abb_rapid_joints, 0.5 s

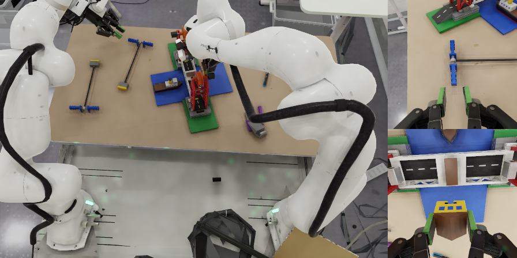R joints 40 16 -7 -105 2 121 -69, 522 -73 103, 0 -2 -100, 97 26 0, 45. L joints 3 52 7 -62 -52 90 121, 717 304 58, -16 -75 -64, -98 21 0, 27. Camera -224 -27 1051, 44 0 -90, 4 -100 2
T_ROB_R: MoveAbsJ [39.6,15.5,-7.4,-105.2,1.9,120.6,-69.3], vmax, fine, tool0;
T_ROB_R: g_MoveTo 45.1;
T_ROB_L: MoveAbsJ [3.1,52.0,7.2,-61.6,-51.6,90.1,121.3], vmax, fine, tool0;
T_ROB_L: g_MoveTo 26.7;

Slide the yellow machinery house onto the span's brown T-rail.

T_ROB_R: MoveAbsJ [40.0,17.3,-7.1,-104.2,2.0,121.4,-69.2], vmax, fine, tool0;
T_ROB_R: g_MoveTo 4.6;
T_ROB_L: g_MoveTo 26.8;
